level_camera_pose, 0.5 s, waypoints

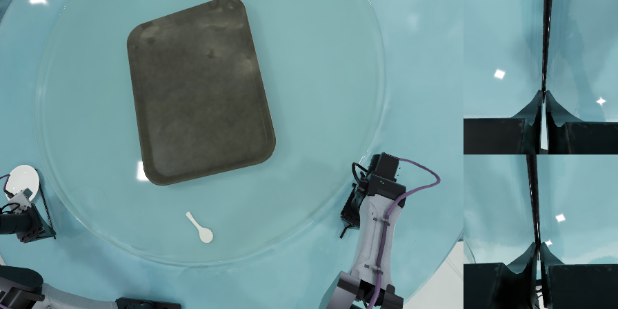R 120 915 -25, -7 99 -14, 87 0 -49, 5. L -797 911 -61, -1 100 0, 88 1 48, 3. Camera 909, -21 96 18, 98 21 0
R530729244493599486587500451005 L301728235499600500588501548003

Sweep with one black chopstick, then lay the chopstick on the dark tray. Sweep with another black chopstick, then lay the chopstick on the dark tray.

R530729243492599485587500450000 L300728236500600502588499548000
